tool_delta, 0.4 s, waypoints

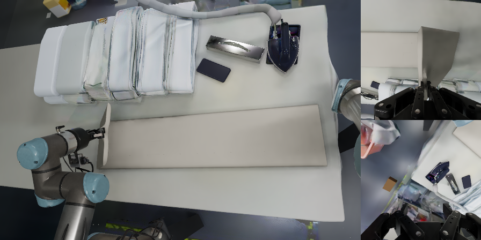R 333 623 606, -24 87 43, -87 0 -50, 87. L -568 761 211, 0 91 42, -100 0 0, 10. Camera 1058, -29 92 27, 95 31 0

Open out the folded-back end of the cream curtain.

L489529479500499501491
